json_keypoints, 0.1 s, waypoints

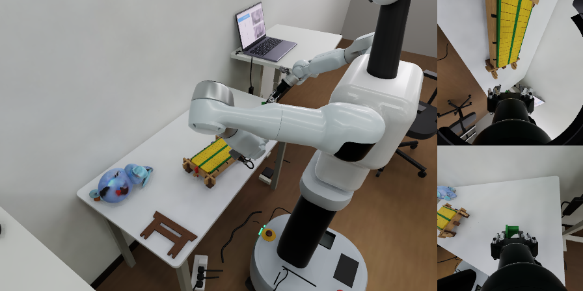R 509 -468 67, 46 39 -79, 27 -92 -29, 45. L 427 -59 174, 48 -72 -51, 76 4 65, 66. Camera -2 800 962, 41 -62 -67, -84 -55 0
{"right": {"points": [453.3, -515.4, 162.2, 499.8, -438.5, 76.3, 517.6, -497.8, 57.3]}, "left": {"points": [369.6, 26.6, 235.6, 459.5, -57.5, 202.3, 394.0, -61.1, 146.3]}}

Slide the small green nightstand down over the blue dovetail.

{"right": {"points": [459.1, -493.1, 170.2, 507.1, -433.1, 77.5, 513.4, -451.0, 71.3]}, "left": {"points": [371.8, 19.7, 232.1, 461.7, -64.6, 199.7, 396.9, -68.3, 143.4]}}
